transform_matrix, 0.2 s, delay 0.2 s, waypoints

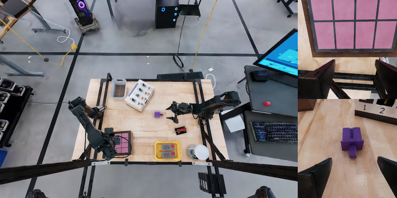R 10 -138 53, 1 82 -57, 100 -2 -1, 69. L -239 271 173, 1 -1 -100, -100 -8 -1, 58. Camera -296 20 1054, 40 0 -91, 1 -100 0
right matrix: 0.014 1.000 0.009 0.010 0.574 -0.016 0.819 -0.138 0.819 -0.006 -0.574 0.053; gripper: 0.069
left matrix: 0.085 -0.996 0.010 -0.239 -0.996 -0.085 -0.005 0.271 0.006 -0.009 -1.000 0.173; gripper: 0.058

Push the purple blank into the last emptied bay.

right matrix: 0.014 1.000 0.012 0.011 0.577 -0.018 0.817 -0.138 0.817 -0.005 -0.577 0.050; gripper: 0.070
left matrix: 0.088 -0.996 0.008 -0.239 -0.996 -0.088 -0.005 0.271 0.005 -0.008 -1.000 0.173; gripper: 0.059
